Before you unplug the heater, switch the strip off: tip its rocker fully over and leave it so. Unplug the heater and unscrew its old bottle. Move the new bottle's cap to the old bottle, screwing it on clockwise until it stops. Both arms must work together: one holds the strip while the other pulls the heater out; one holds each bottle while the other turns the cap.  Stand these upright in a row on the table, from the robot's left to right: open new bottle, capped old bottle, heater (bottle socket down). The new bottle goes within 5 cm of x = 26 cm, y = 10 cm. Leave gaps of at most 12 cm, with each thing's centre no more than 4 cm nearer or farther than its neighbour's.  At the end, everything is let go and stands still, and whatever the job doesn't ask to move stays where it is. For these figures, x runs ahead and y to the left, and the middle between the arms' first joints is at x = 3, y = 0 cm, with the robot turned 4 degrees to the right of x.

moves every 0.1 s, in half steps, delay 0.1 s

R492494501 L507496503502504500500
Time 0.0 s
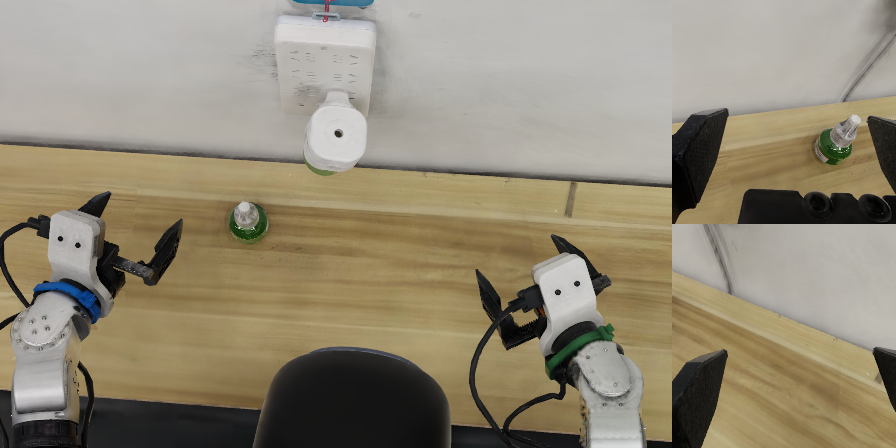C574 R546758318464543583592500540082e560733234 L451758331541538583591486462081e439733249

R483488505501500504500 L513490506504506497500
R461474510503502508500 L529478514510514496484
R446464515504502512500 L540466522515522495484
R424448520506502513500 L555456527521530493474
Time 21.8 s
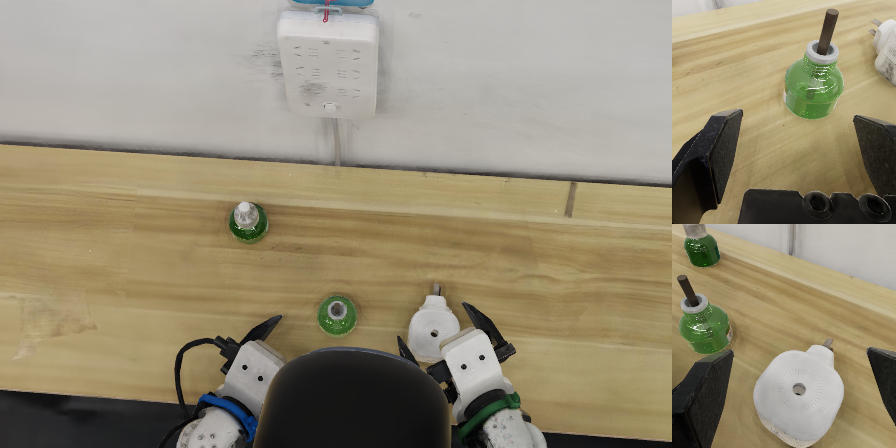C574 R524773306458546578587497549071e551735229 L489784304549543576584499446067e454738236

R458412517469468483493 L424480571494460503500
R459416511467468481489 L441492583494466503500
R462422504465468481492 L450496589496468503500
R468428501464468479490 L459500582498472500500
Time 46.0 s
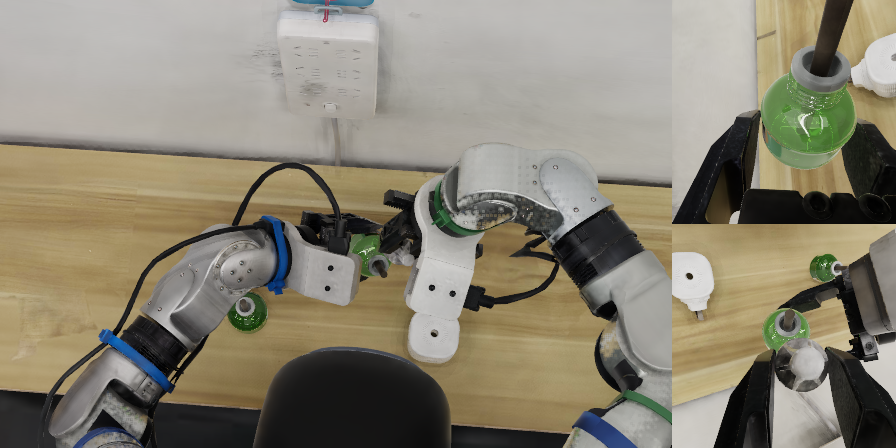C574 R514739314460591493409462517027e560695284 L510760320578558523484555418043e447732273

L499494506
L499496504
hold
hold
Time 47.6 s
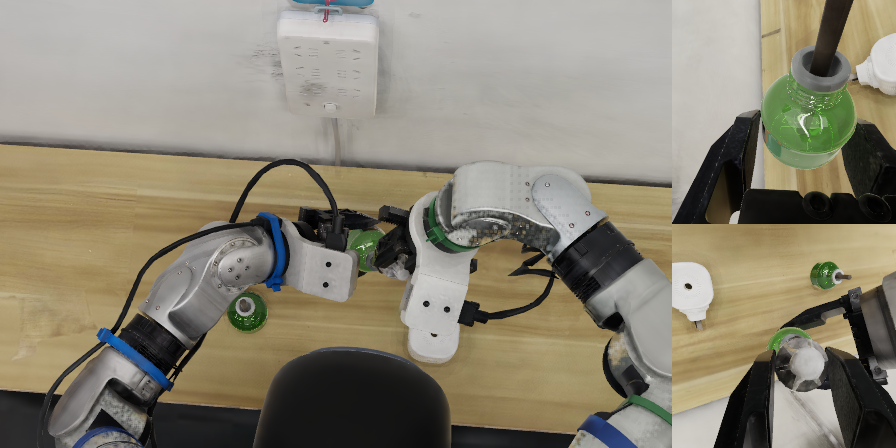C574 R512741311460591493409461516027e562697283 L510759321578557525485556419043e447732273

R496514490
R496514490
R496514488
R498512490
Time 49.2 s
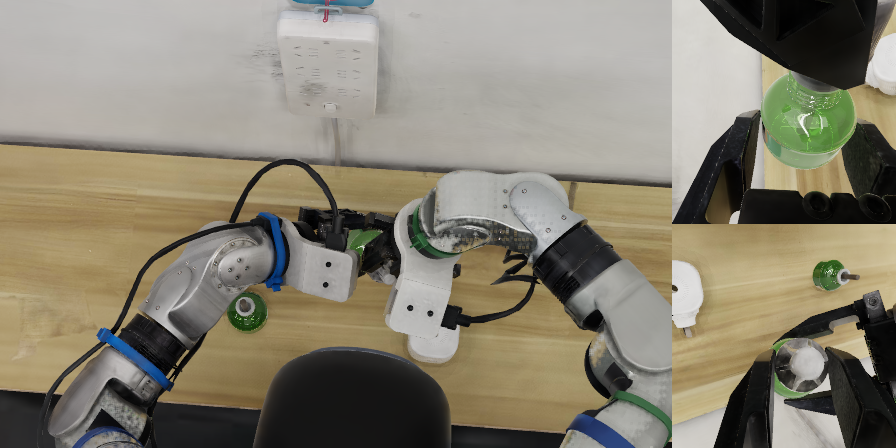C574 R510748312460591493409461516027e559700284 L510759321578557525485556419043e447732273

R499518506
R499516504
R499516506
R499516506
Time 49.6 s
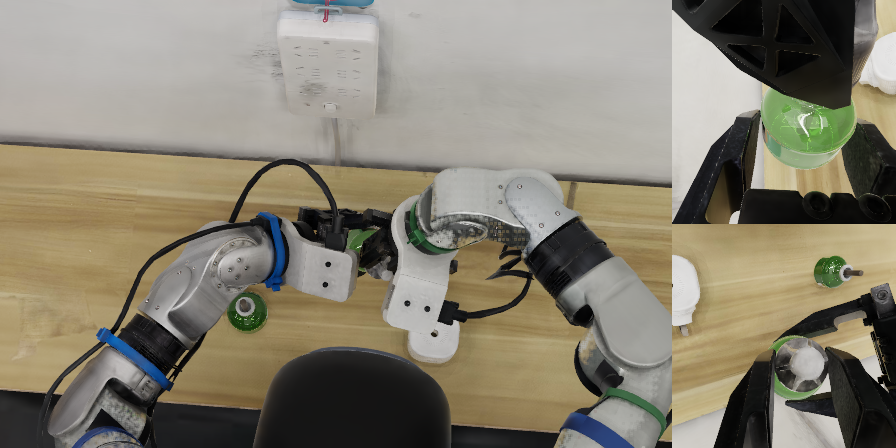C574 R509750313460591493409461517027e557701285 L510760321578558525485556418043e447732273

R499516506
R499518506 L506496497
R499518506 L506498497
R499516506 L506496497
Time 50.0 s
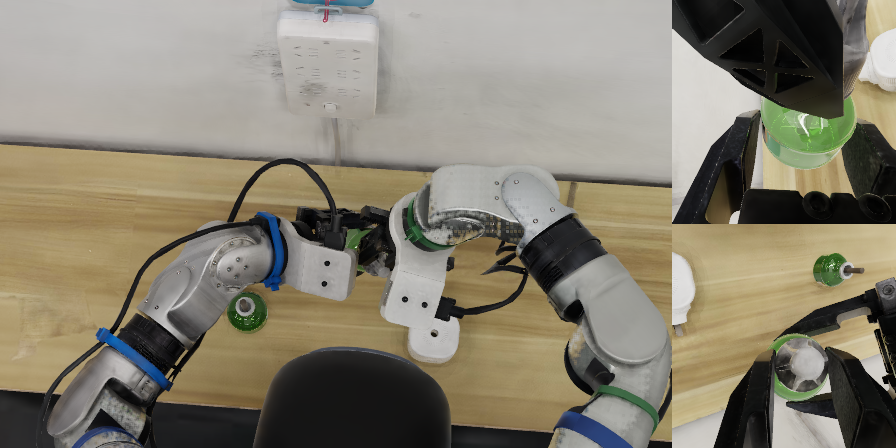C574 R508752314459591492409461516027e555702286 L509760321577559525485555418043e447732273

R499516506 L508494499
R499516506 L508492499
R500500500500500500490 L508492497
R500500500 L510490496503504495490
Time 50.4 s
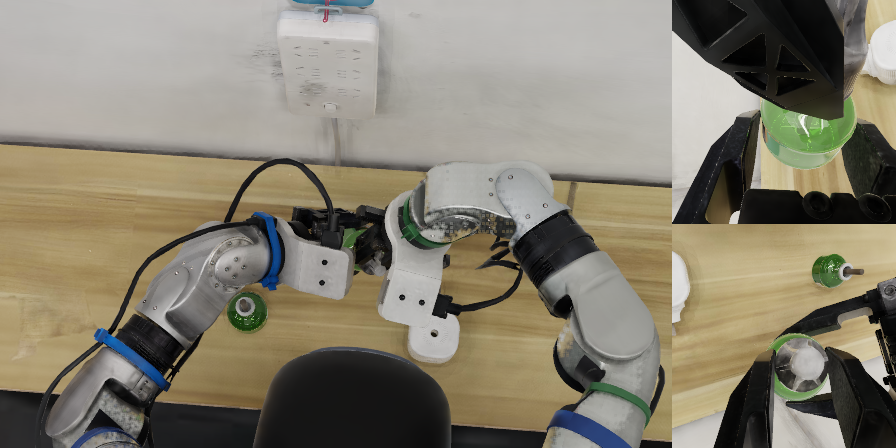C574 R507753315458591492410460515027e553702287 L508761322576560526485555418043e446732273

L510490496503504495490
R500506502 L506494497
R498504500 L506496497
R500504502 L506496497
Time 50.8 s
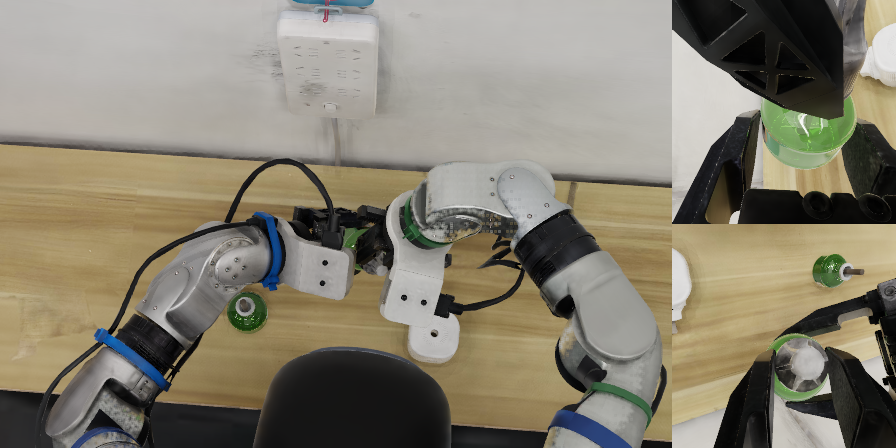C574 R508752315459591492409460514027e553702286 L508761322577559526485555418043e446732273

R500504502495514507490 L506496497501500496490
R498504502494524511490 L506494497503496493490
R494504503488540524490 L504496497504490489490
R493502505487550531490 L504494499506484487490
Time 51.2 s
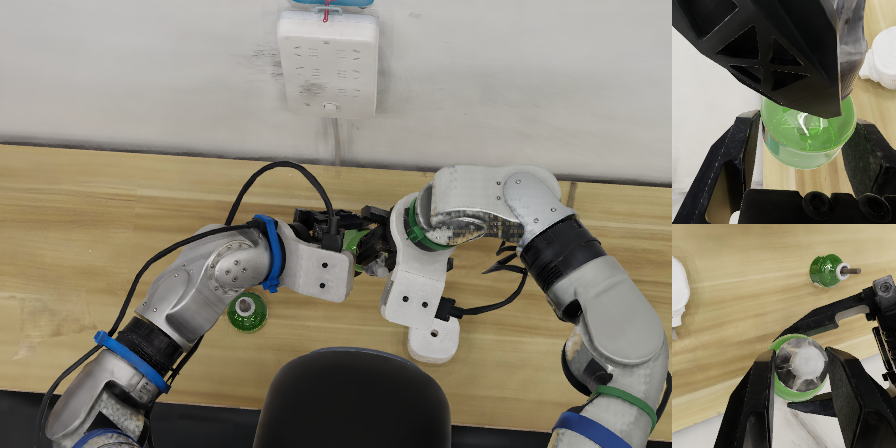C574 R508752314453588494413455523027e556704284 L509761321578556528489557418043e446733272

R495502505485550533490 L504494501506484485490
R495500507487550533490 L504492501506484485490
R495500507485548535490 L504494501508482485490
R497500507485550535490 L506494499508482485490
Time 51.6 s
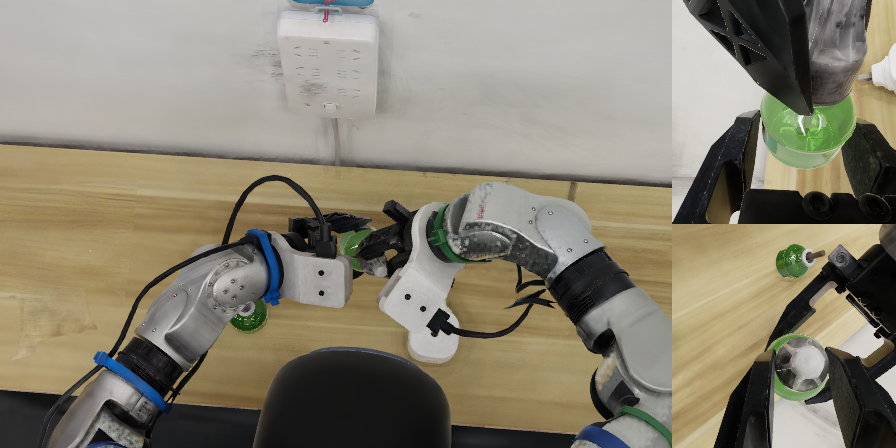C574 R507752315438578501431444546027e562707279 L509760322578550537500559419043e446734268

R495500509485548535490 L504494499508482485490
R495500509485548535490 L504494499508482485490
R497500507485548535490 L506494497508482485490
R497500507485548535490 L508494497508484485490
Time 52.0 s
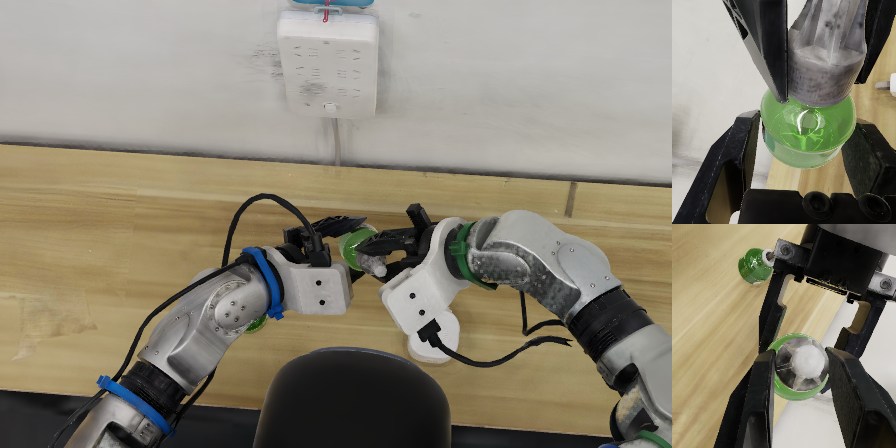C574 R507752315425564514458437566027e567711273 L508760322577542548516561422043e447736263

R497498507485548535490 L508494497508484485490
R497500507485548535490 L507496495510484484490
R499502504485548533490 L509498490508486485490
R498502502485546533490 L509500490508486487490
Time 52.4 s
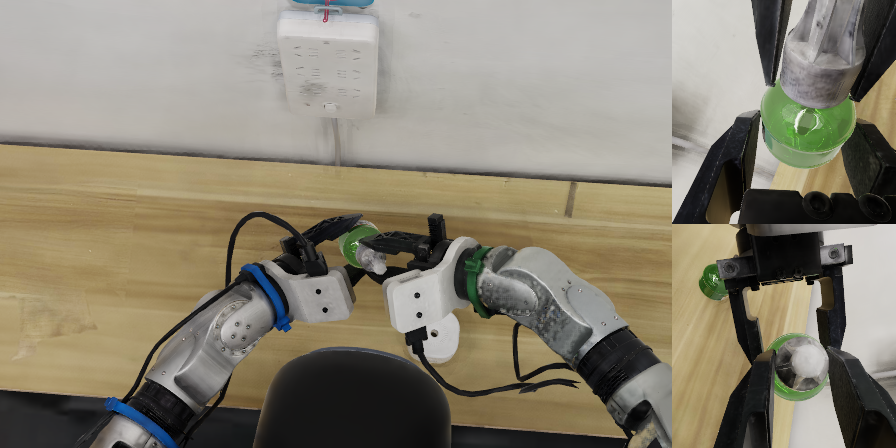C574 R507751317419550532492437578027e570716266 L508759323574532560531562428043e449738258

R500502502485546533490 L509502490506486487490
R500502502483544535490 L509504490506486487490
R500504500483544535490 L506506489504486487490
R500502500483546535490e486538454 L506506489504484487490
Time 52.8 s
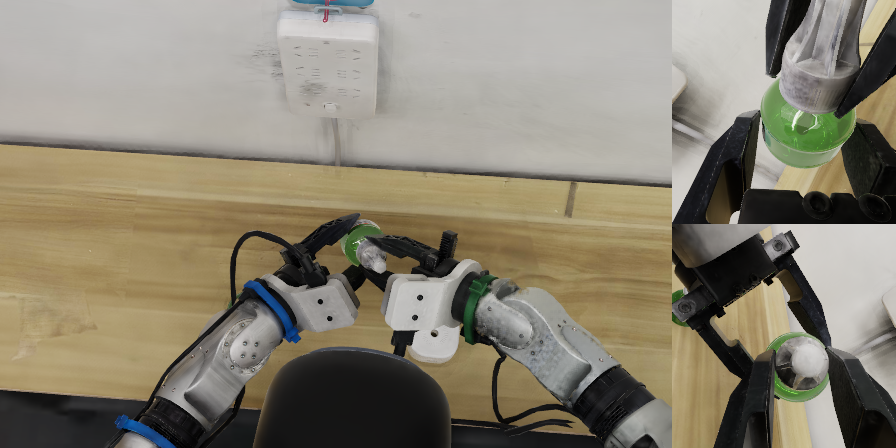C574 R507751317421536550525445580027e570720259 L509758323569522569544562435043e452739255

R502504500483546533490e482538452 L506508489504484489490
R502502502483546535490 L506508489506484489490
R502504500485544533490 L508508489505486491490
R504508497483544533490 L508512487503488491490
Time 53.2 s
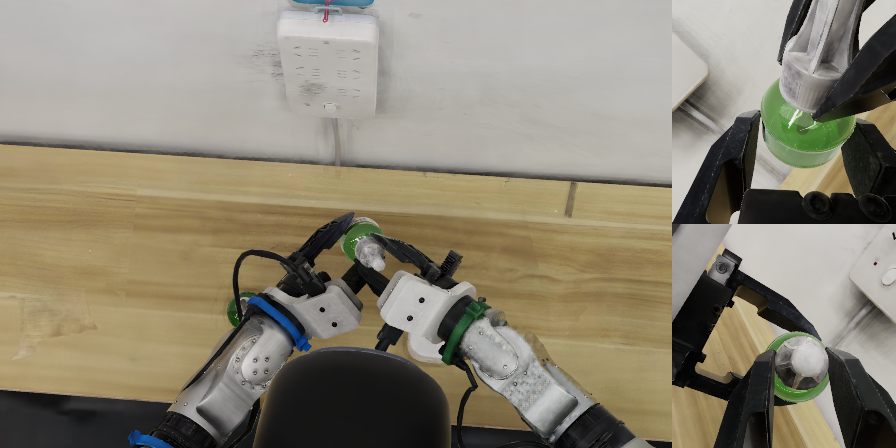C574 R507750318431525567556460572027e567726252 L508758324562513578557560444043e454740252

R503508495484538527490 L510512484499496496490
R503508495485532523490 L510514484
R503508495492518513490 L510514484
R503510493493510505490 L512516484496504503490
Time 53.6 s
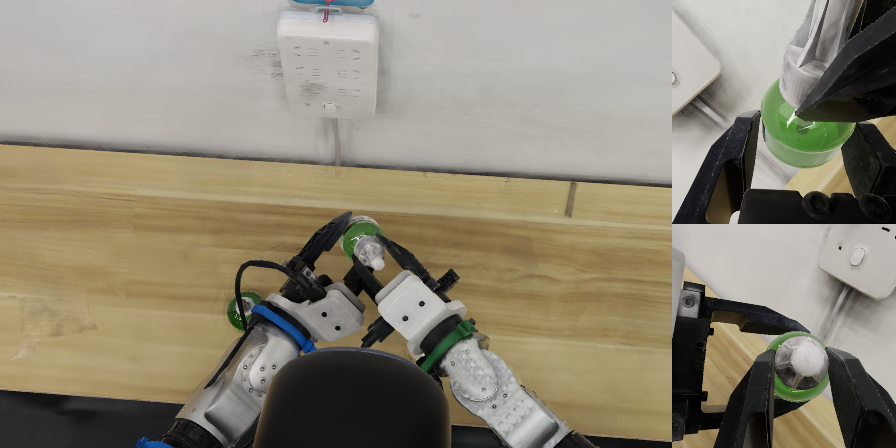C574 R507750319442519579575474561027e564730248 L508757324558509581563559449043e456740251

R503512493496504501490 L512516484496504503490
R503512493496504501490 L511516482494504503490
R501510494 L510516484497504505490
R501510494 L510514484496506503490
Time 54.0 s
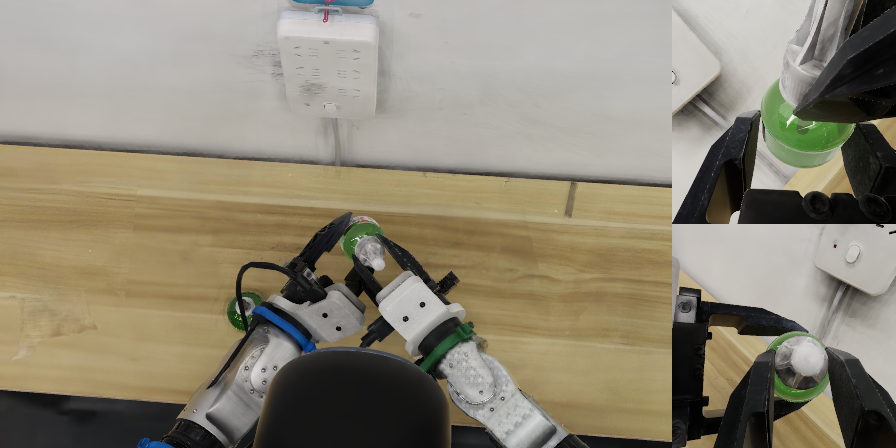C574 R507750319443518580576476560027e563731247 L508757324558508581563558449043e456741251

R501510494 L510514484496506503490
R501510494 L510514484496506503490
R501510496 L510514484497506505490
R501510494 L510514484497506505490
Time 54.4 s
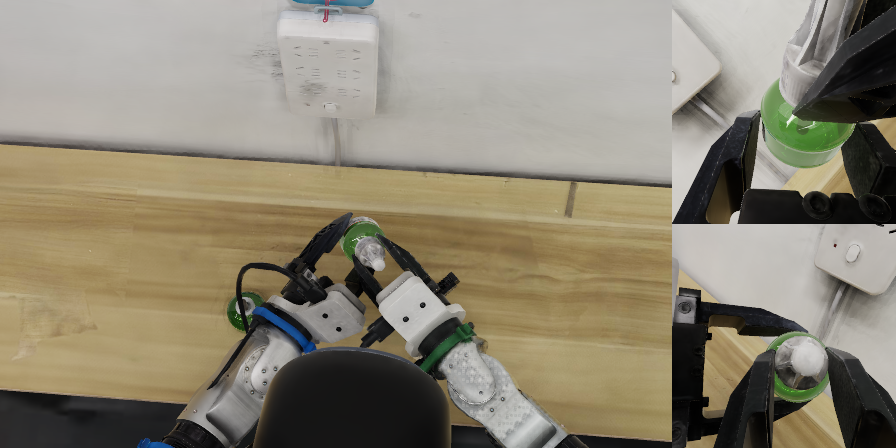C574 R507750318443518580576476560027e563731247 L508757324557508581563558449043e456741251

R501510496496502499514 L510514484497506505490
R501510496 L510514486497506505490
R501510494496502499496 L506514487495504505490
R496508490496500501487 L506512489497504505490
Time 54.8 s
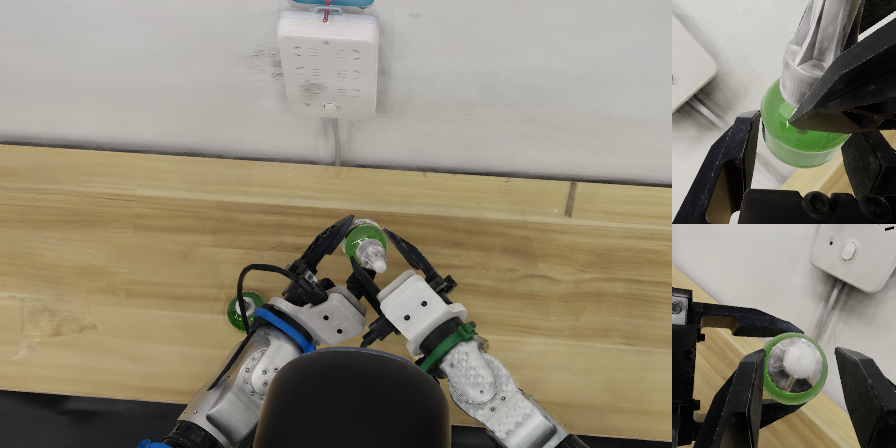C574 R508750319444519580577476559036e563731247 L509757324558508581563558448043e456741251

R499506494496502501491 L503512491
R501508496 L503512491
R501508494 L503512491
R501508494 L503512491
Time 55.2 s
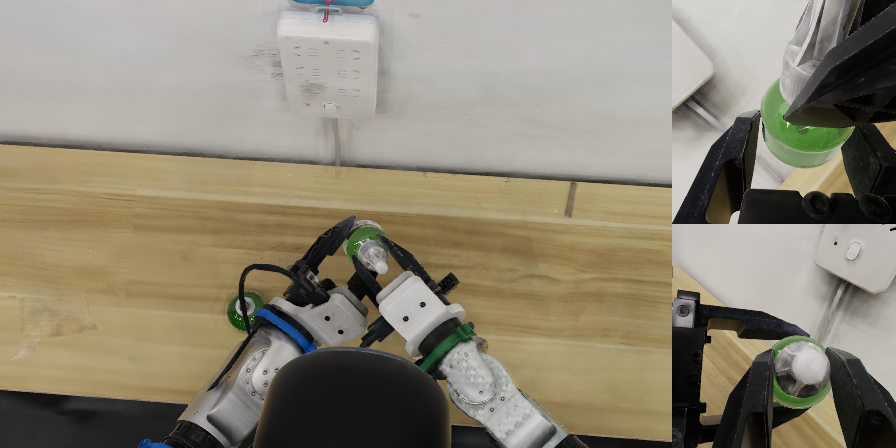C574 R507750318443519580576476560027e563731247 L509758323559509580562558448043e456741251

R501508494498500498518 L503510491
R501506494497498496518 L503512491
R498506486501480484516 L503510491
R493504483508464474507 L498510498
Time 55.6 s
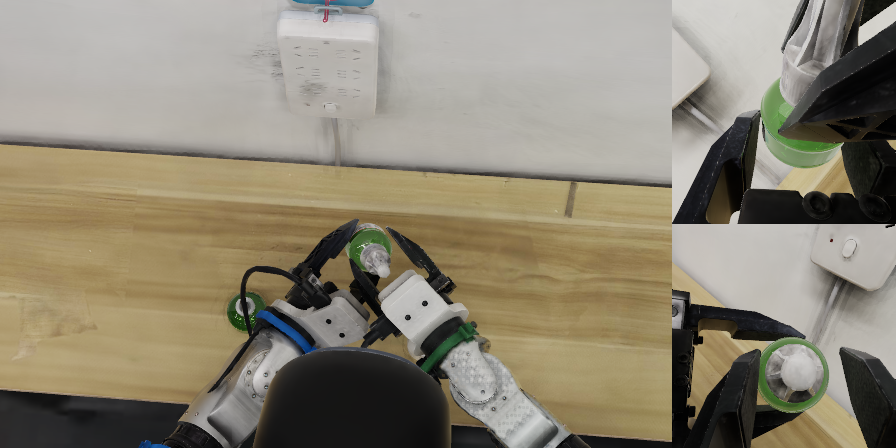C574 R509752318443522579575474561047e565729248 L511757322561508579561558447043e456740251

R490496485514446463500 L490512504497496505490
R486496486518438459500 L492510503496496503490
R490500487517434455500 L494508503
R492504485517434455500 L496504501
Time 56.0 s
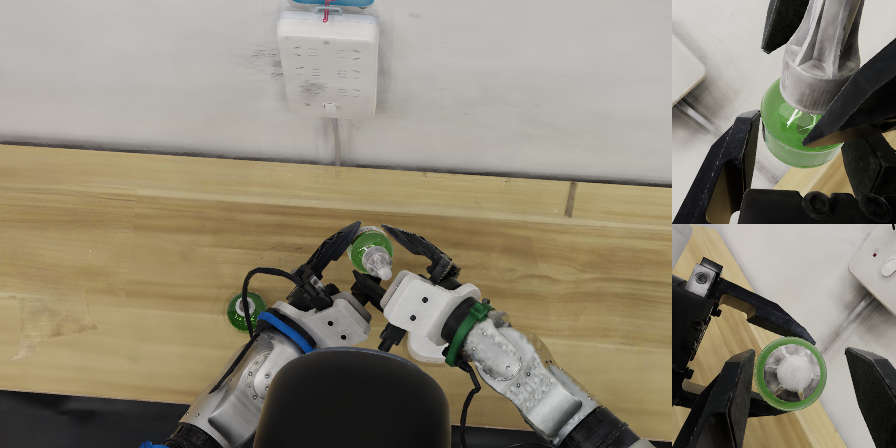C574 R508751317426532560543453578050e569723255 L510758322560510579561558446043e456740250

R494506487517434455500
R496508487517436453500
R500508488514448461500
R502508489509460470500
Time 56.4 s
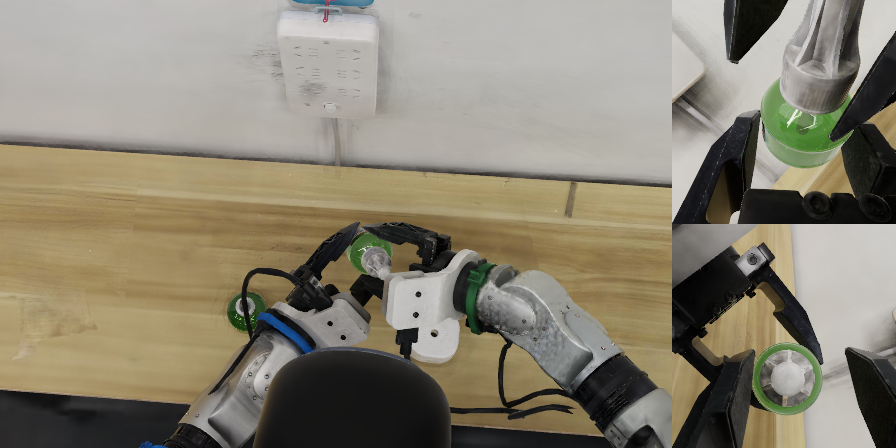C574 R507751317419546537504441581050e570718262 L510759322560510579561558446043e456740250

R503506491506478485466
R501502496503488493466
R499498496502494498479
R500496502502498500490
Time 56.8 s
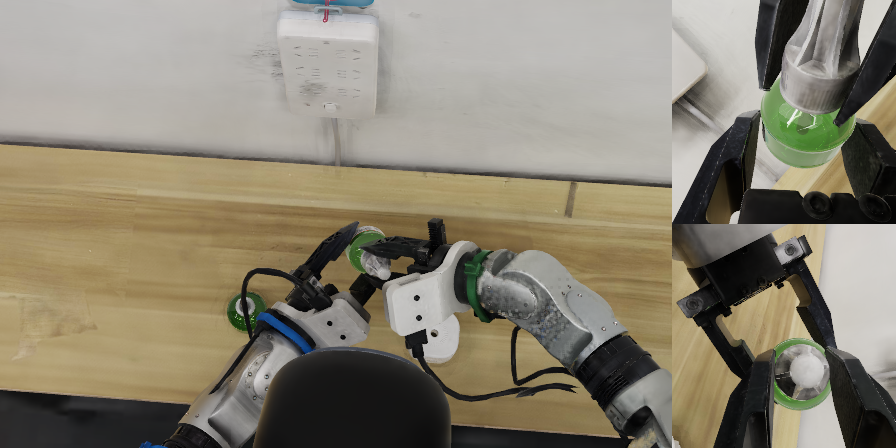C574 R507752315420553528487439579027e570716266 L510759322560510580561558447043e456740250

R500494502502498500490
R500494502502498500491
R500494502
R500494502
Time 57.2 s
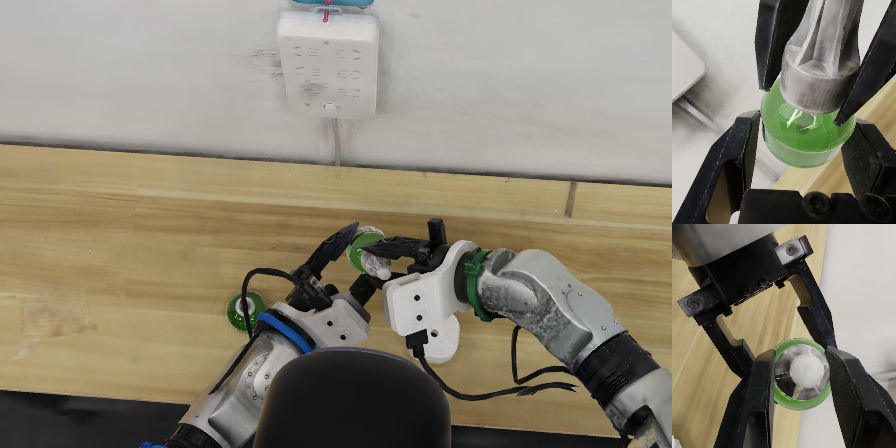C574 R507752315420553527486440579027e569716266 L510759322560510579561558446043e456740250

R498496502
R498496502
R498496502
R498496502
R498496502
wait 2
R499500504
R499502506
R499504506497512509490
R499506508494524515490 L502502500500502502490
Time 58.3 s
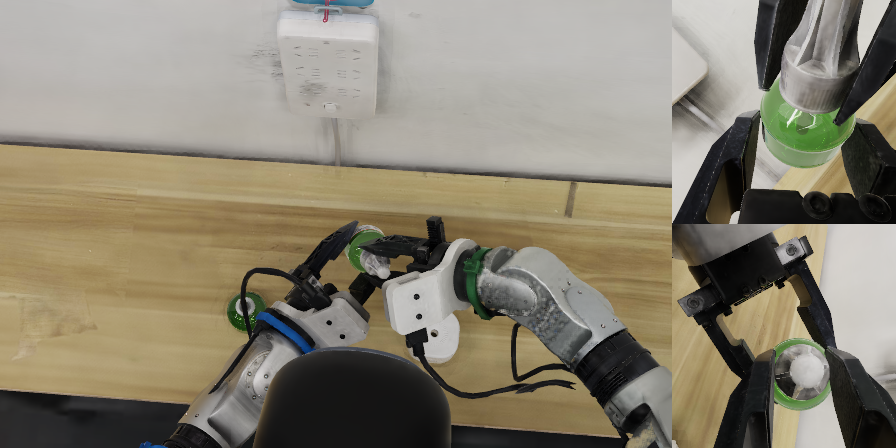C574 R507752315420553527486439578027e569717265 L510758322559510580562558447043e456740250

R499504508487546531490 L502502498500504502490
R501500508480560542490 L504498497500506502490
R502496510480570550490 L504496499
R502492512480572554490 L502492502502502500490
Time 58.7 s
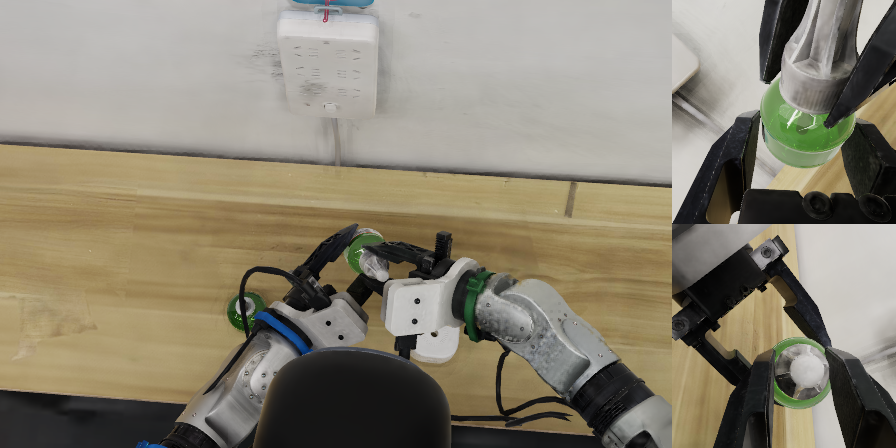C574 R507753316421540547522447582027e570720260 L509760322561513578558559444043e456740251

R500500500500500500490 L500500500500500500490
R500500500500500500490 L500500500
R501508496499496496490 L500504498
R501512496495512507490 L501512494
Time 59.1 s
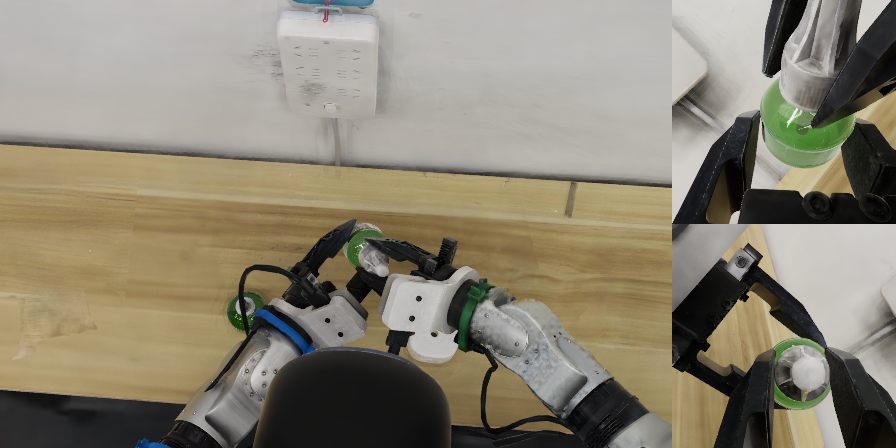C574 R507752317423536552531449580027e569722257 L509759322560512579559559446043e456740251

R499506496 L500504498
R501506496 L500504498
R501506496497510507490 L500504498500502502490
R501506496496516513490 L500504498
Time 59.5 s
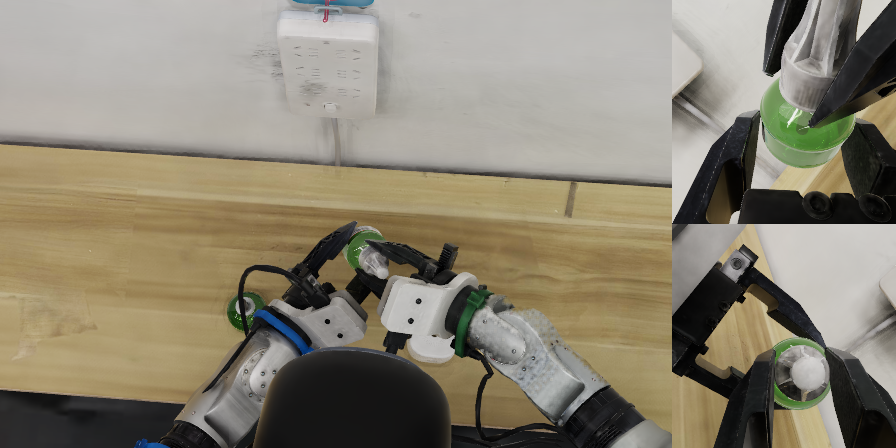C574 R507752317424535554534450580027e569723256 L509760322561512578559559445043e455740251

R500504498495520517490
R500502500493522517490 L500500500504500499490
R500500500494516513490
R500498500495510509490 L498496502
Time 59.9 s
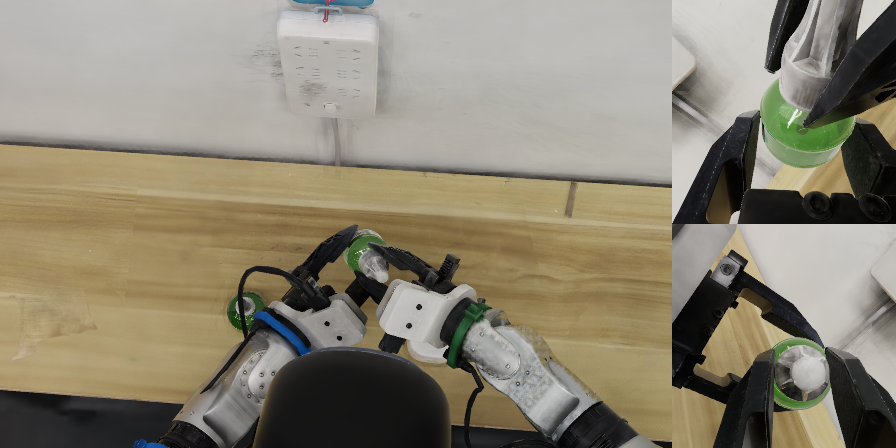C574 R507753316427530561546455577027e568725253 L509761322562513578558560444043e455740251

R500500500497504505490
hold
hold
R500500498498504502523
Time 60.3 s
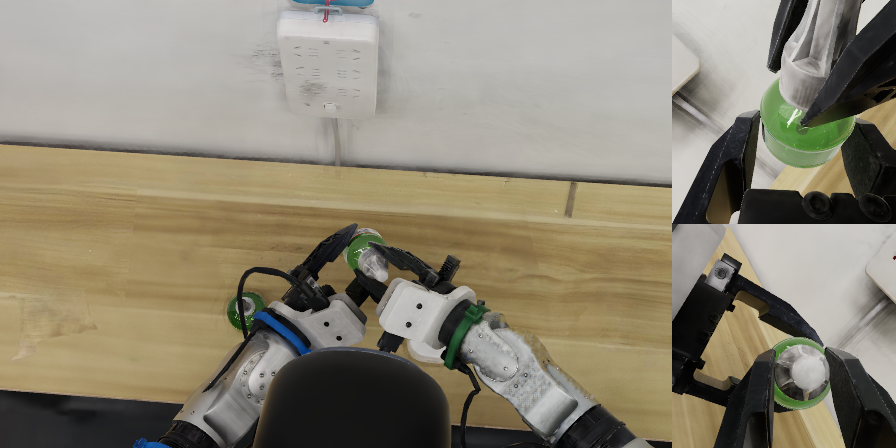C574 R507753316428530562548457576026e568725253 L509760322561512578558560445043e455740251

R500500498498502502523
R499504494498498500516
R496510490
R497510492
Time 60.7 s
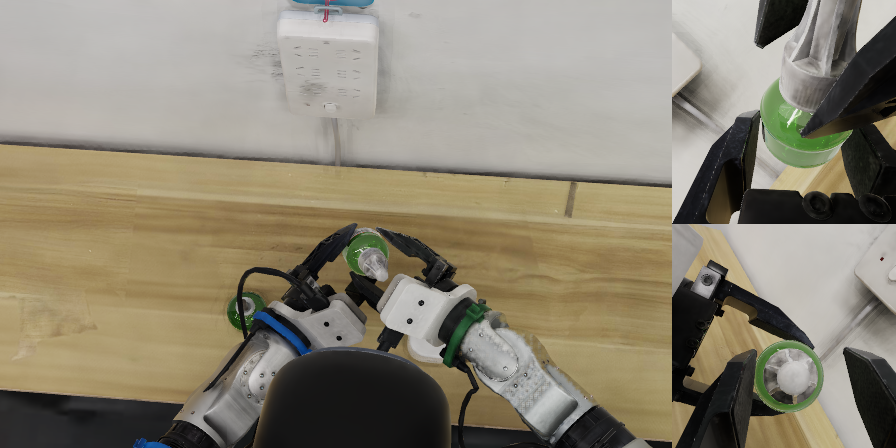C574 R507752317429528564551457575048e568726253 L509760322561511578559560446043e455740251

R497508492
R497504494
R505500491
R512494488
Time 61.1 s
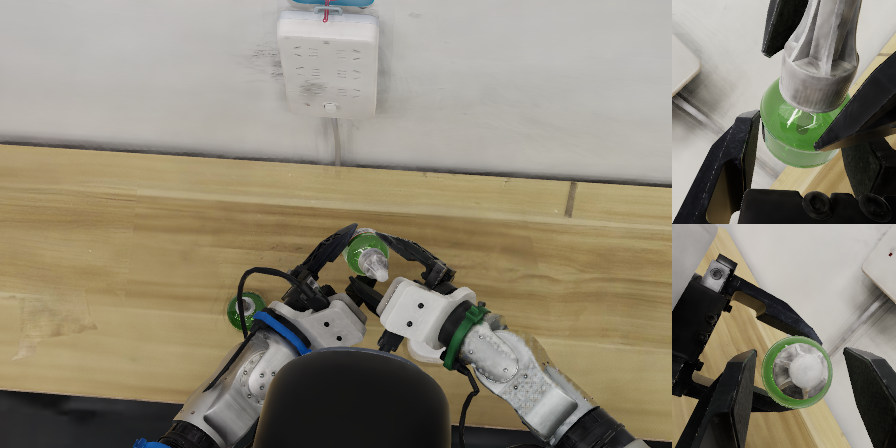C574 R507753316428529563550458576048e568725252 L509760322561511578558560445043e455740251

R528486475 L500502502
R540478469
R554476473497510507500 L497514507498498498490
R560474482492518511500 L494520513496498499490
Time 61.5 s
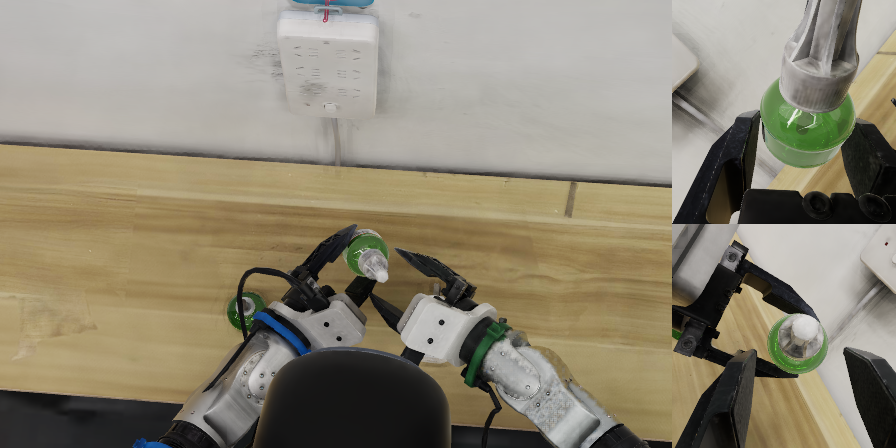C574 R514752311429531563550459576048e573721247 L509761322561512578558560445043e455740252

R577478498481532517512 L488542504483496493490
R587482510473542523512 L483554493469492485490
R596486517470550525516 L480566475454488477490
R600490518467552524510 L478570463447484472490
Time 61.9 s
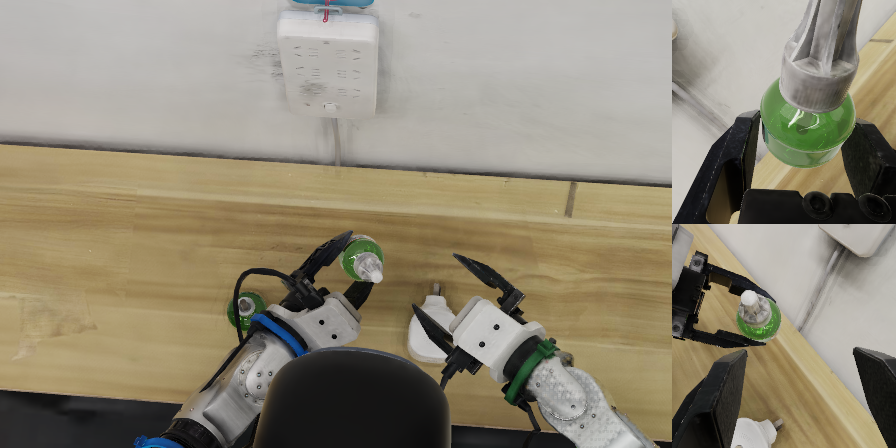C574 R528750310441534573570476568064e577715240 L507769320561520577562548438043e456740251

R600490518467550524513 L477572457443484471490
R598492518467550524508 L476574455441484471490
R580492515475540518508 L479570461445486475490
R561494512482530513500 L482566464452486477490
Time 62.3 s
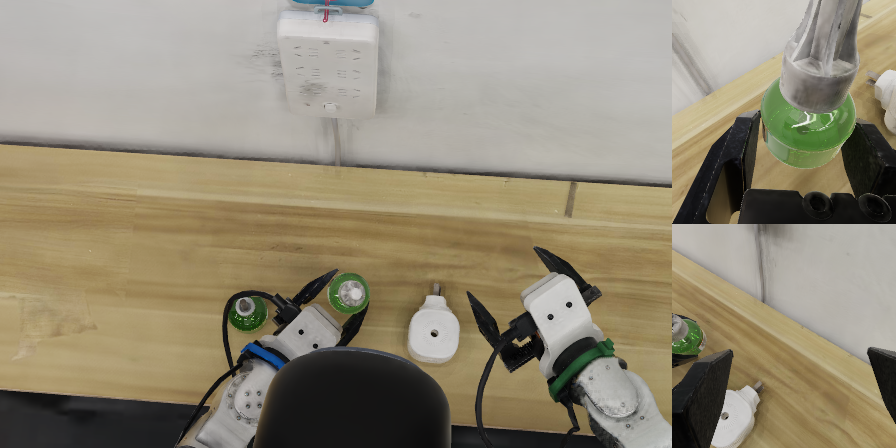C574 R544750312457543580588498548077e579710237 L504781312559535573573515433043e458741247

R534496509491518508500e501496492 L486554478469490485490
R521498505496510503500 L490548485480494491490
R513498504 L495538493491496495490
R511498502 L495532497495496497490
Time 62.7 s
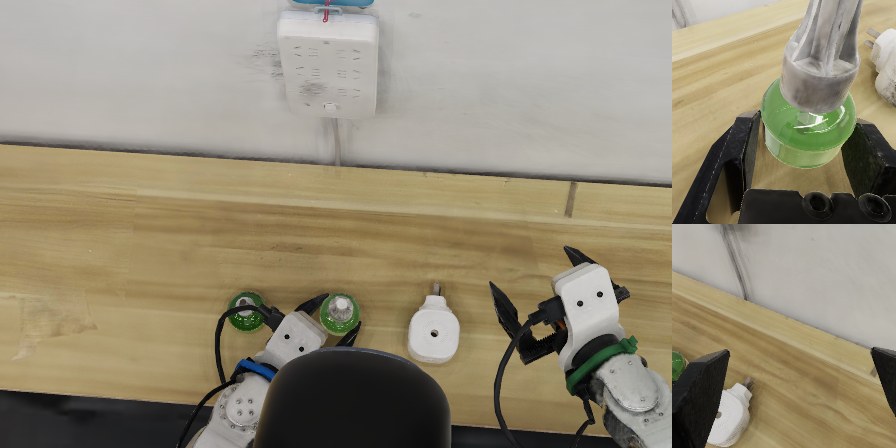C574 R548749313461544581591503542079e580709236 L503789310559541570576502435043e459741248

R509498503 L495526497
R509498503 L495520497
R506500501 L496512499
R504500499 L498506498
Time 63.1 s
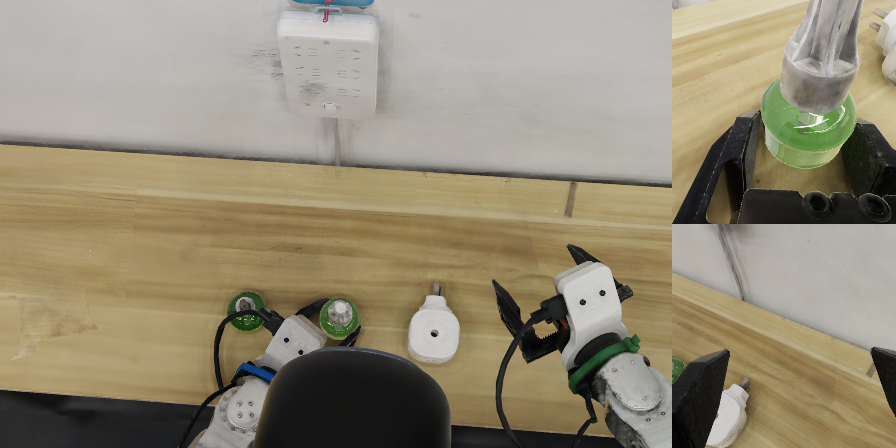C574 R548749313462544581591503541079e580709236 L503792309559541569576501435043e461741251

L496506499
L496504499
L498504498
L498504498
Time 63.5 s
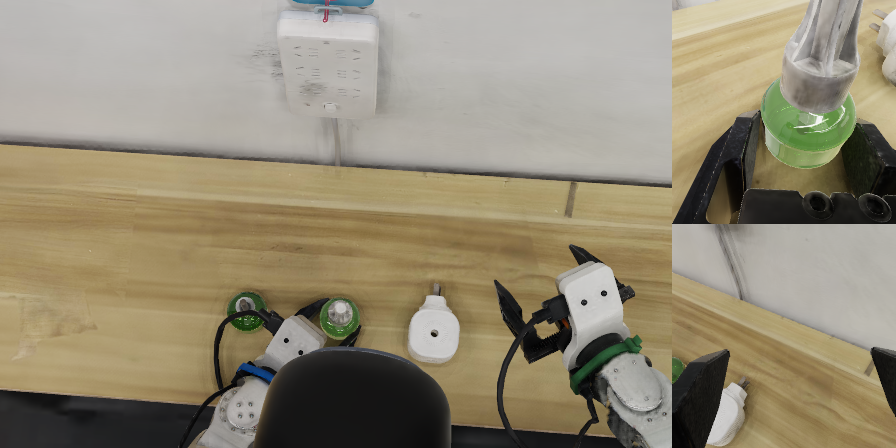C574 R549749313462544581591502541079e580708236 L503792310559541570576501435043e461741251

L496504499
L498504498
L498504498
L498504498
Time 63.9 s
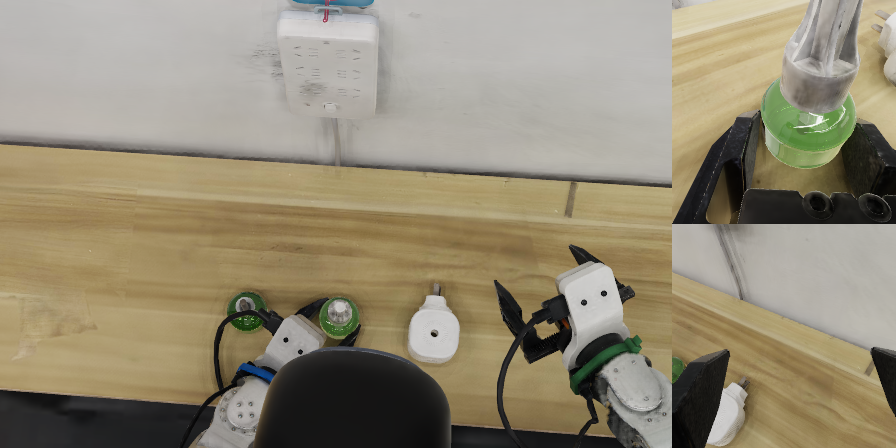C574 R549749313462544581591503541079e580708236 L503792310559541570577500436043e461741251

L498504498
L498504498
L500504498
L500504498
hold
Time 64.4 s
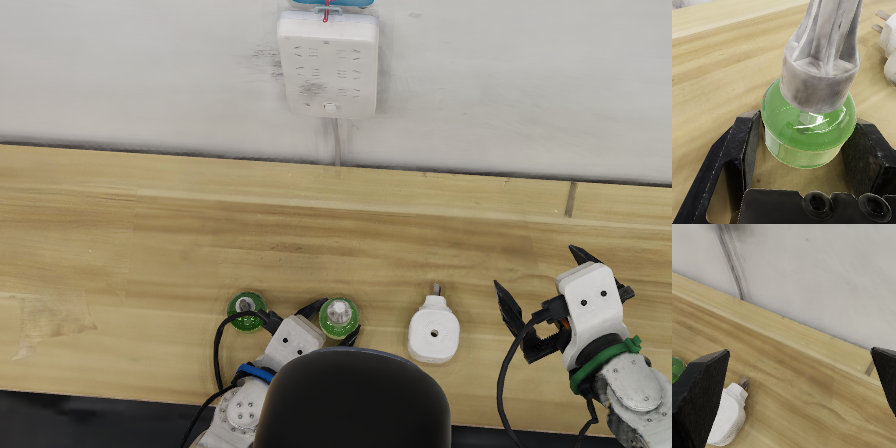C574 R549749313462544581591503541079e580708236 L503792310558541570577500436043e461741251

hold
hold
L500502498498502502521
L500502498498502502521
L502498500500502500515
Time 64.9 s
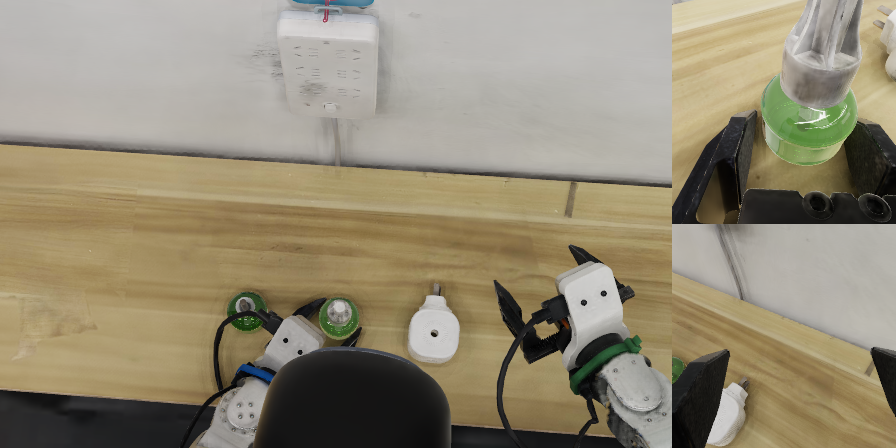C574 R549749313462544581591503541079e580708236 L503793309558542570577500436054e461741251

hold
hold
hold
hold
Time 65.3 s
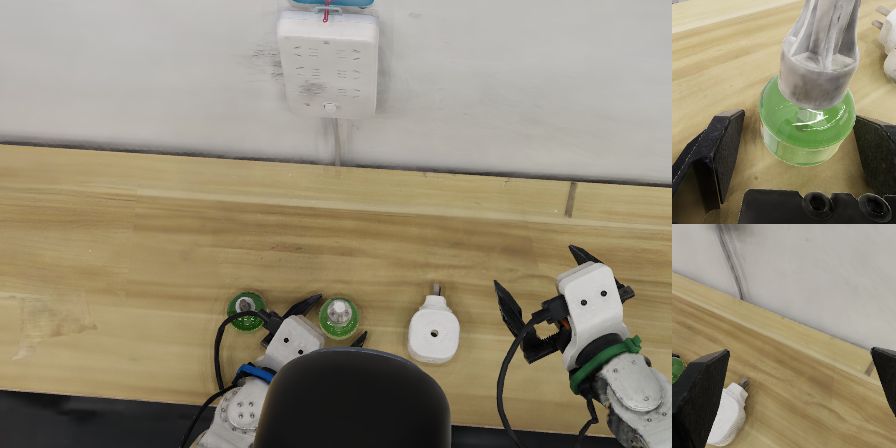C574 R549749313462544581591503541079e580708236 L503793309558542570577500436062e461741251

L497492496
L495488493
L487472484
L483456483
L485430484506500497500
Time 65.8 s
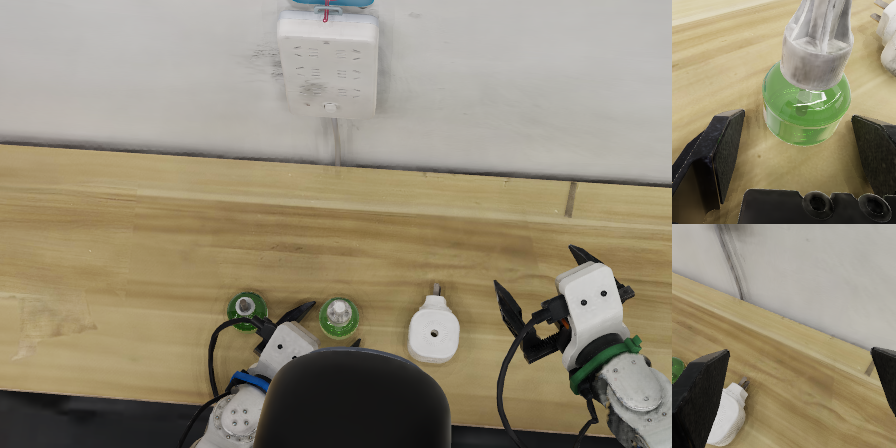C574 R549749313462544581591503541079e580708236 L499791305557544569577500436062e458740245

L492414489507500495500
L495396497505500495500
L499388504505500495500
L480390513505498495500
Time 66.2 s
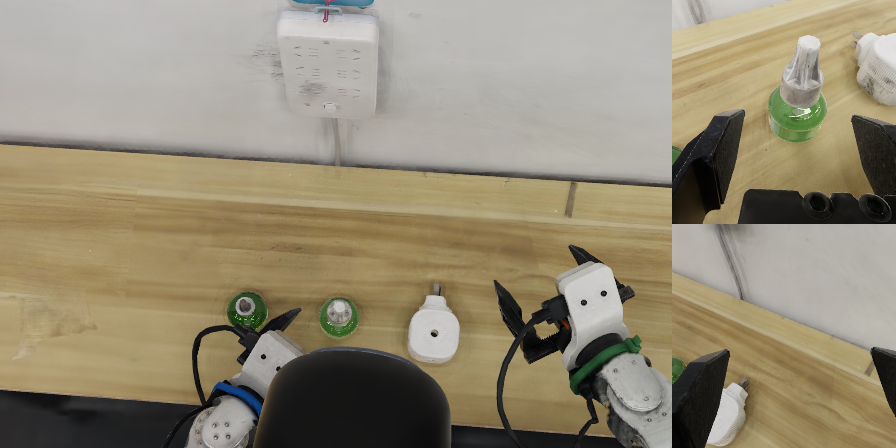C574 R549749313462544581591503541079e580708236 L497780303557544570577500437062e453737236

L460398517504494497500
L425414526504490497508
L406424530504486497508
L386432537504482497510
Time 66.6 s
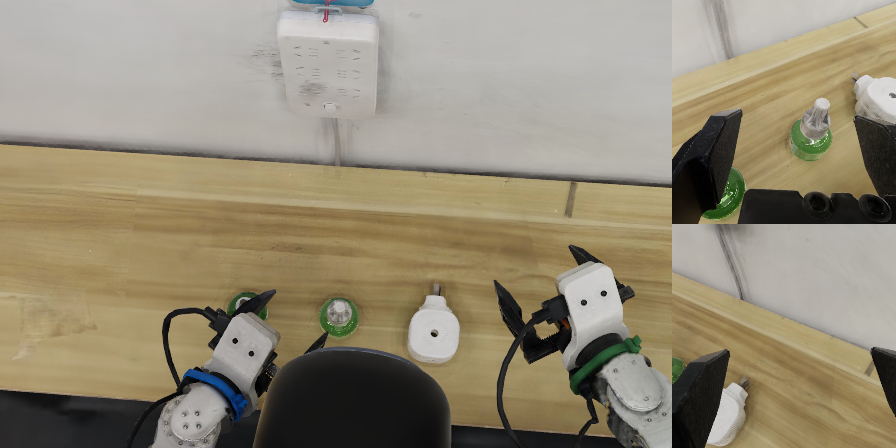C574 R549749313462544581591503541079e580708236 L489765305555544571579500439067e447733231

L381434538504482497506
L384438537506482497507
L390440532506482497505
L417450526506486499500
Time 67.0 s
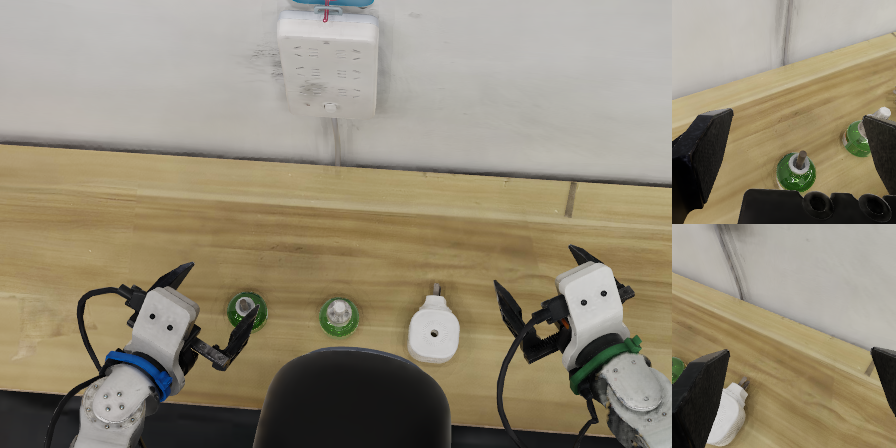C574 R549749313462544581591503541079e580708236 L470757310548543576585499447077e441729231

L438460520504490499500
L465474512504496499500
L481482507
L489488506
